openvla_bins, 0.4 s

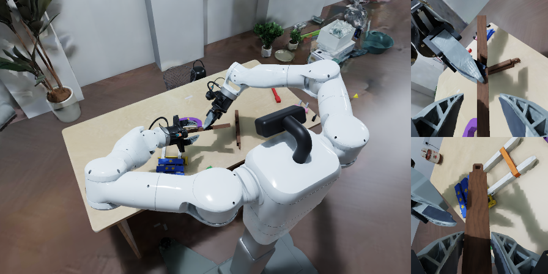R 10 -44 1216, -54 79 29, 32 -12 94, 28. L -39 -29 1194, 74 -17 65, 17 98 7, 40. Camera 1099, 0 -62 -78

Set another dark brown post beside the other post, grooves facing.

128 128 128 128 128 128 0 139 127 138 129 129 129 105
